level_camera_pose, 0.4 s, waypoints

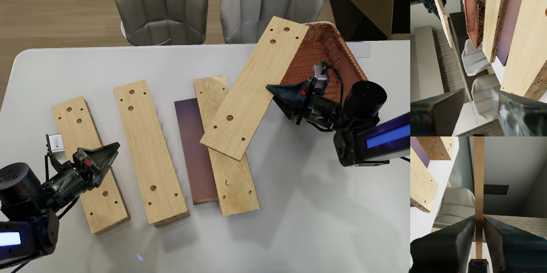R 142 568 351, -85 11 51, -10 -99 5, 8. L -190 588 218, 62 28 73, -33 94 -8, 35. Camera 800, 0 92 39, 100 0 0
R536642338415511551490401505008 L453647304562528573467594492035

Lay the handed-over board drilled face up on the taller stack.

R515646326405504530497400503000 L468648310577510563489599497034
